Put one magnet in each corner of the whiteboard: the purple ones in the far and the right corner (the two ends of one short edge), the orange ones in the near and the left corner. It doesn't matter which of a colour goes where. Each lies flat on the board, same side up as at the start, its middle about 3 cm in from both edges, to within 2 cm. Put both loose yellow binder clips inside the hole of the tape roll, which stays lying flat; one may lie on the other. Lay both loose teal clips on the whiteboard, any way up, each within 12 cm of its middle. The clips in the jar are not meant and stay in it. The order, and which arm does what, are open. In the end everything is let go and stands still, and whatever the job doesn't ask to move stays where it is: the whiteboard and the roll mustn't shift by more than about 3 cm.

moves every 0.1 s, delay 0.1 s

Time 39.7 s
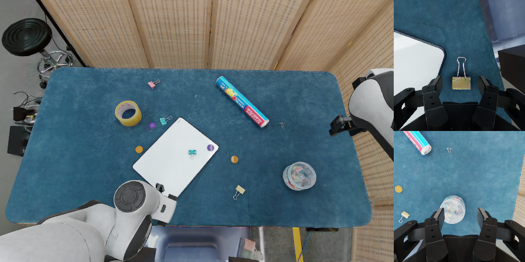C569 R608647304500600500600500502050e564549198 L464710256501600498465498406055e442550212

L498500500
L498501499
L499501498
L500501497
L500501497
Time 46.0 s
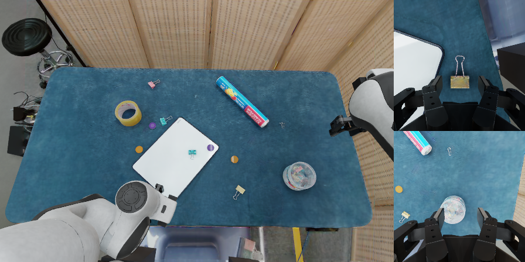C569 R608647304500600500600500502050e564549197 L463711256499600498465497406055e440550213

L505502501e502501505
L505502502498501500500e503502505
L505502503e505502504
L505502504498501501500e506502504
L505501506e506502504
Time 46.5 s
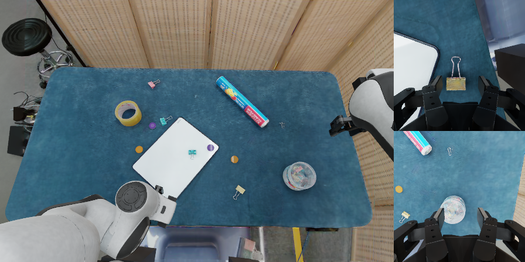C569 R608647304500600500600500502050e564549197 L462712254499600495466495406055e440550215

L505501508e506502503
L505500509499500501500e506502503
L505500510e506502503
L505500510e506502503
L507499511e506501502
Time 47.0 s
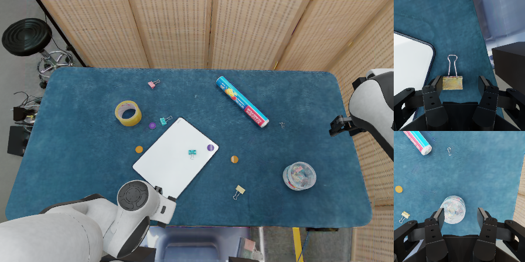C569 R608647304500600500600500502050e564549197 L461713253497600494466493406055e442550215

L507499511e505501502
L508498511e505501502
L508498510
L507498510
L507498510
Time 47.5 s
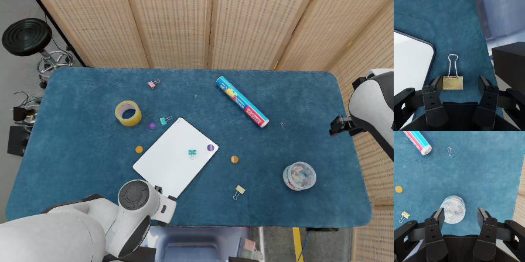C569 R608647304500600500600500502050e564549197 L461713253497600493467493406055e442551216

L506498509
L504499507
L502500503
hold
hold
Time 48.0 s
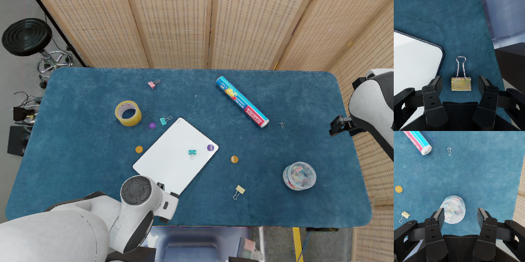C569 R608647304500600500600500502050e564549197 L463713256498600494466493406055e443551216

hold
hold
hold
hold
L500499500500500501460
L500499500500500501460
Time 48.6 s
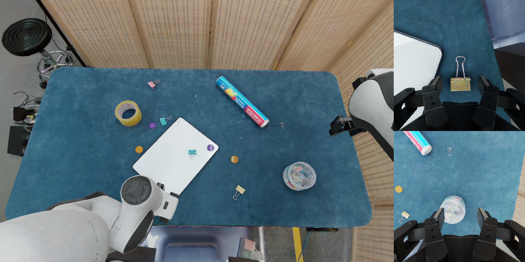C569 R608647304500600500600500502050e564549197 L463713256497600493466493406054e443551216

L500499500500500501460
L500498500500500500461
L500498500500500500471
L500498500500499500471
L498484505500499500471
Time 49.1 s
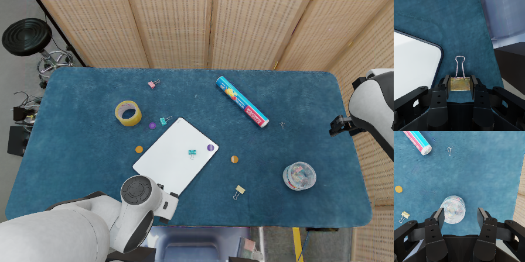C569 R608647304500600500600500502050e564549197 L463713256497600493465493406029e443551216

L496471510
L492467520502498501490
L488466529504497501490
L484471533504496502490
L482477534504495502490
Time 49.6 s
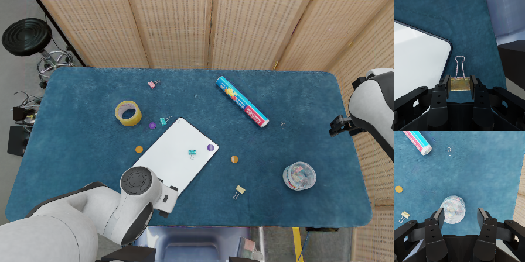C569 R608647304500600500600500502050e564549197 L462707261496600493466492406029e440549211

L482482534503495502490
L483485534503495503490
L484486534502495503490
L484487534502495503490
L485489535502495503490
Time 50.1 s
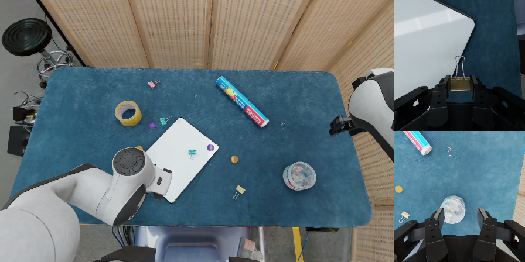C569 R608647304500600500600500502050e564549197 L456701273493600496471494404029e437549209

L484491535502495503490
L484494536501495503490
L484496536501496503490
L484499537501496503490
L484501538501496504490
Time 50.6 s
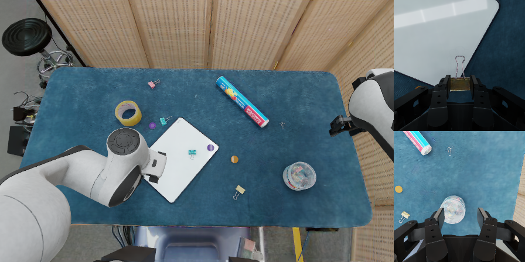C569 R608647304500600500600500502050e564549197 L451696286490599498476496403029e436549211

L485502538501495504490
L485502538500495504490
L485502538500495503490
L485502539500496503490
L485501539501496503490
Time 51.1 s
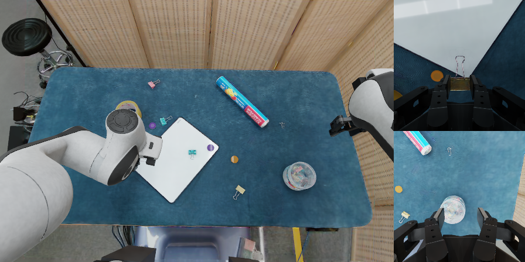C569 R608647304500600500600500502050e564549197 L446695298486599499482496402029e437551218

L485501539501496504490
L485501539501495504490
L485501539501495504490
L485501540501496503490
L485501540501496503490
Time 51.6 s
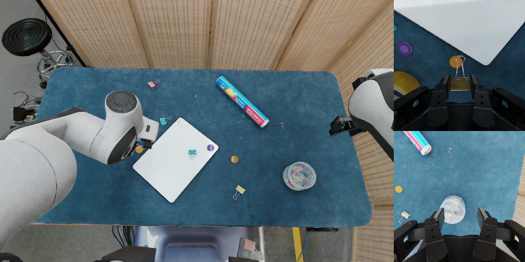C569 R608647304500600500600500502050e564549197 L440694311482598500487497401029e438554226

L485501540501496503490
L485502540501496504490
L485503540501496504490
L486505540501496504490
L486506540501495503490
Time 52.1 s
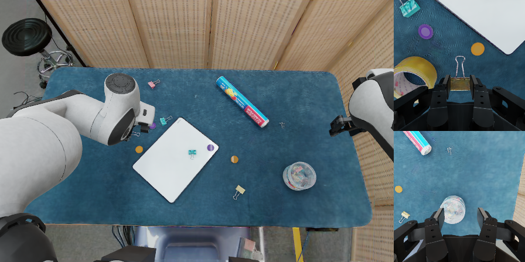C569 R608647304500600500600500502050e564549197 L435693324477597500491498400029e439558234

L486506540501495503490
L485506541501495503490
L485506541501496503490
L487505539500496503490
L489505536500496503490
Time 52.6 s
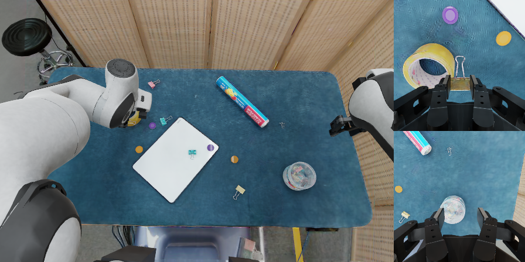C569 R608647304500600500600500502050e564549197 L430694337473596500496499400029e440563242

L491505531500497502490
L495504523
L496504519501498500490
L497502516
L497501515501498500490
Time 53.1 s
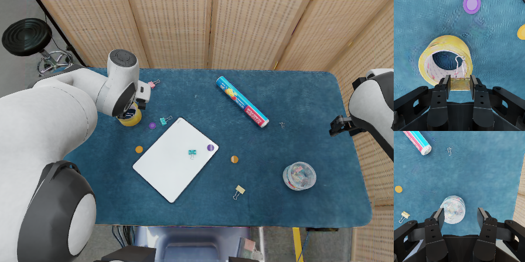C569 R608647304500600500600500502050e564549197 L426695345470595499499499400029e441568248

L497501515
L497501515501497500490
L497502515
L497502514
L499502511
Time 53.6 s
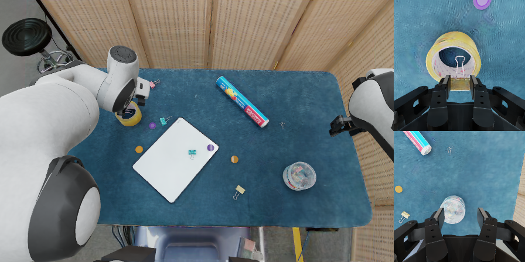C569 R608647304500600500600500502050e564549197 L425695348469595500500500400029e441570250

L500502508
L501501506
L502501505
L502500504
L502501503
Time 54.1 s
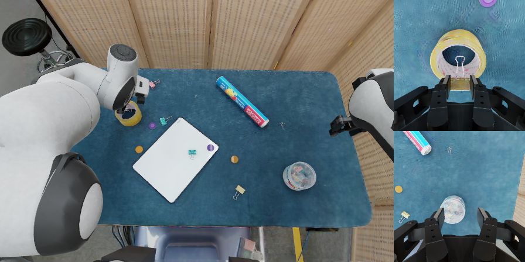C569 R608647304500600500600500502050e564549197 L424696350468595500501500400029e441571251

L503501501
L504501500
L504501499
L502500499
hold
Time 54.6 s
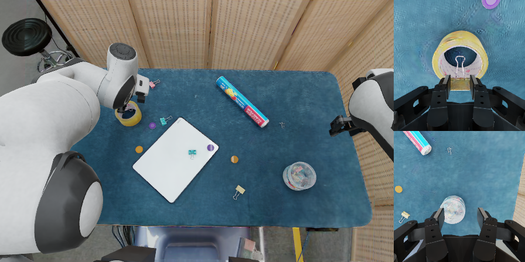C569 R608647304500600500600500502050e564549197 L425696351469595500502500400029e441572252

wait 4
L500505502
L500511505
L500516505
L500519505
L500518505
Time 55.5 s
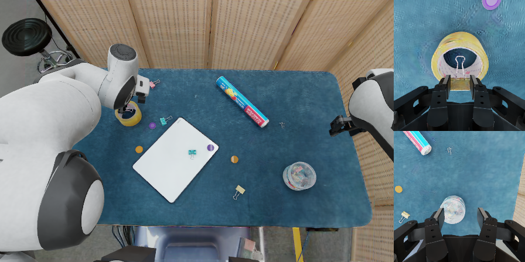C569 R608647304500600500600500502050e564549197 L425698351470595499502499400029e441573253

L501516505
L501513506
L502512506
L502511505
L502511504
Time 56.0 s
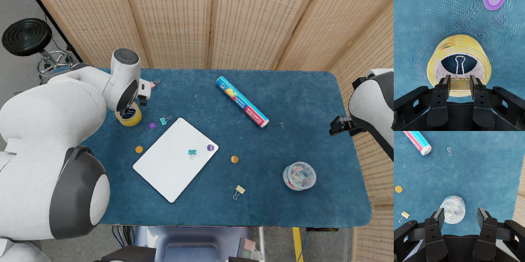C569 R608647304500600500600500502050e564549197 L425703351469595497502498400029e441575255

L502509504
L502507504
L501504504
L501502504
L501502505
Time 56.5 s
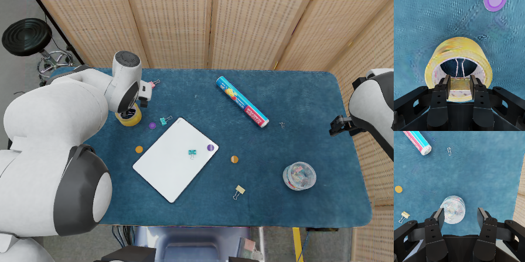C569 R608647304500600500600500502050e564549197 L425705351470595498501498400029e442576256

L501502503
L500502502
hold
hold
hold
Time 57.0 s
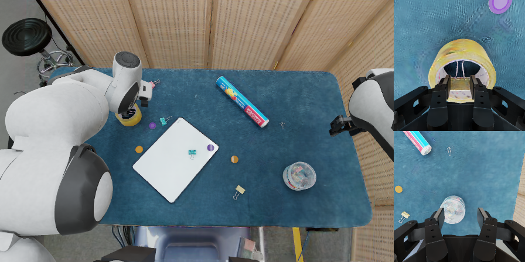C569 R608647304500600500600500502050e564549197 L426706352470595499502500400029e442577256

hold
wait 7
L500499499500500501514
L500499499500500501507
L503485498500500501507
L507471496
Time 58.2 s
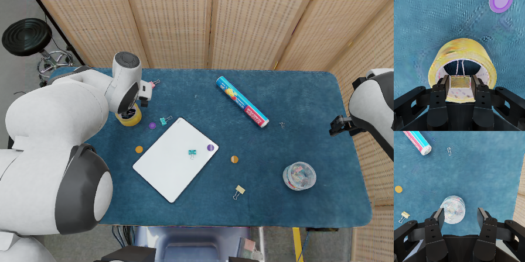C569 R608647304500600500600500502050e564549197 L425706352470595499502500400035e442577256

L516469492500497498500
L523469486499494495500
L530478479499491492500
L534487474498489490500
L535494470499488489500
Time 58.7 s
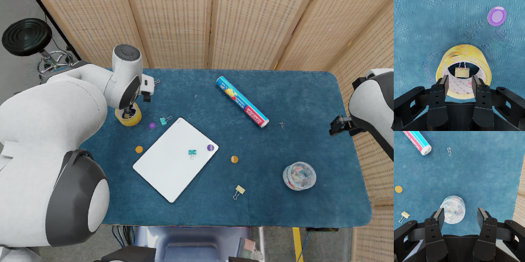C569 R608647304500600500600500502050e564549197 L431699353474597500507502400036e442573253

L535496469499488489500
L535496469499488489500
L536495471500488489500
L526494477501492492500
L523498479502493492500
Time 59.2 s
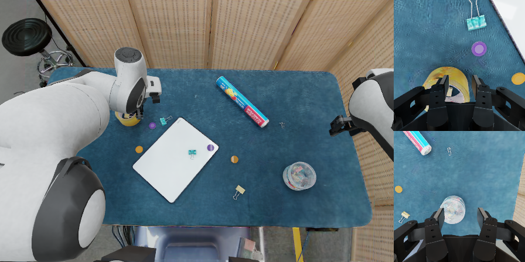C569 R608647304500600500600500502050e564549197 L443699346486599497522500402036e442571250

L520501481502493492500
L520503481501493492500
L515501483501494494500
L512501485501495495500
L510501487501496495500
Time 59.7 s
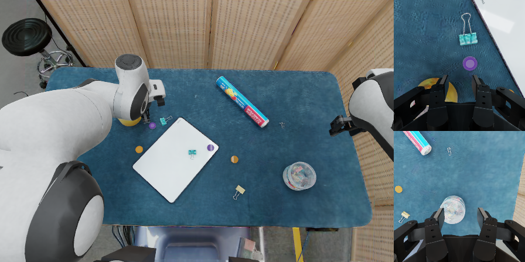C569 R608647304500600500600500502050e564549197 L449702343493600498529501404036e443570249

L509502487501496495500
L509502488501496495500
L509503488501496495500
L509504489500496495500
L508503489500497495500
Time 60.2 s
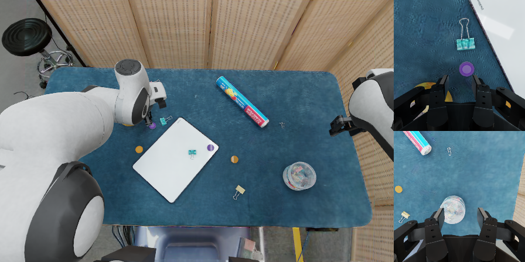C569 R608647304500600500600500502050e564549197 L451704341496600500533501406036e443570249

L506501491500498496500
L505500492500498497500
L504499493
L504498493
L504498493
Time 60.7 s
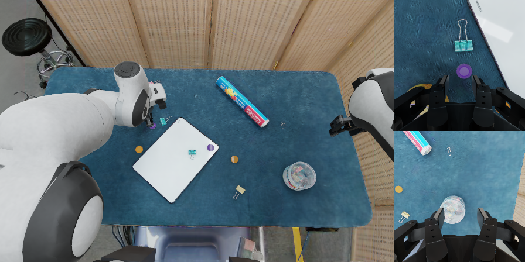C569 R608647304500600500600500502050e564549197 L451705340498600500535501406036e442570249

L503498494
L502497495
L501496496
L500495497
L500496498
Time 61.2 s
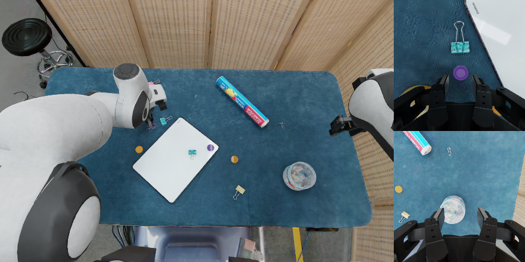C569 R608647304500600500600500502050e564549197 L452705339500600500536500407036e442569249

L500498499
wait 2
L500502501
L500502501
L500502501
L500502501
L500502501
L500502501
L500502501
L500502501
L500502501
L500502501
L500502501
L500502501
L500510502500501500513
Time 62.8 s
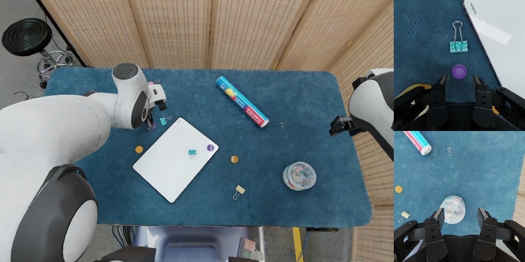C569 R608647304500600500600500502050e564549197 L452704339500600500536500407036e442568248

L501516503500500500513
L501520504500500500512
L501521506
L502518507
L502514509
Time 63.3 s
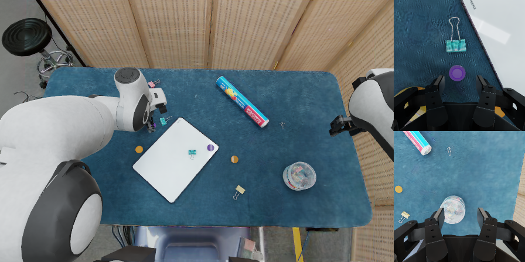C569 R608647304500600500600500502050e564549197 L452709337500600499536499407049e442570250

L502511510
L502510511
L502508510
L502506509
L502505508
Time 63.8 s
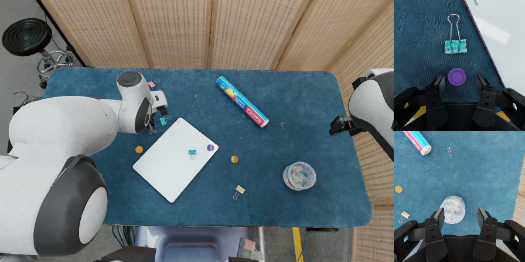C569 R608647304500600500600500502050e564549197 L452713337500600498536499407049e442573252

L502504508
L502503508
L501502508
L501501508
L501501508
L501501507
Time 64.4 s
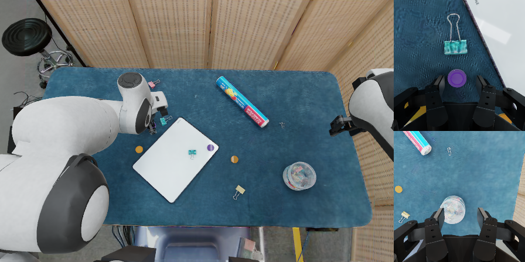C569 R608647304500600500600500502050e564549197 L452714338500600499536499407049e443573253

L501501505
L501501503
hold
hold
hold
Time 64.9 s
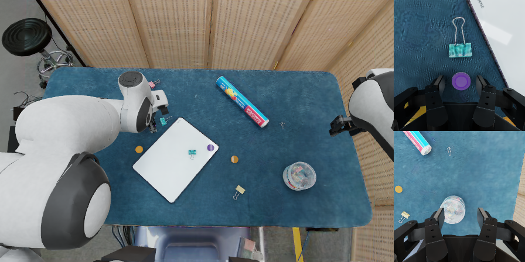C569 R608647304500600500600500502050e564549197 L453715339500600500536500407049e443574254

hold
hold
L499499499500500500460
L499498499500500500460
L499498499500500500460
L500498499500500500467
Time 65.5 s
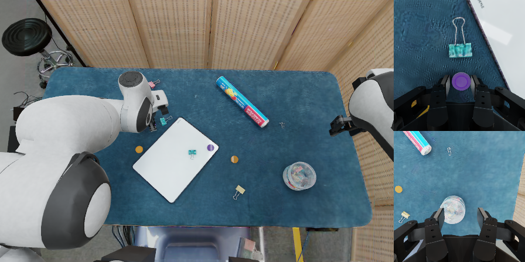C569 R608647304500600500600500502050e564549197 L453715340500600500536500407031e443574254

L503482499500500500472
L506466499500500500472
L516461499500500500472
L525461497
L533469495
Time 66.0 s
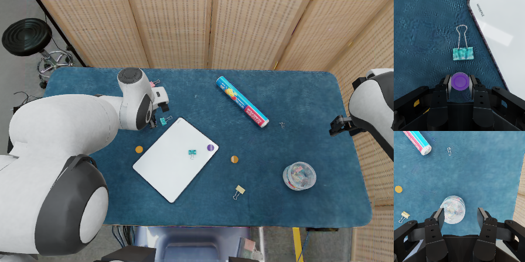C569 R608647304500600500600500502050e564549197 L455710341501600501535501406028e443573252

L538479494
L540489494498498502490
L539494495498498502490
L537497496498498502490
L536500498498497502490
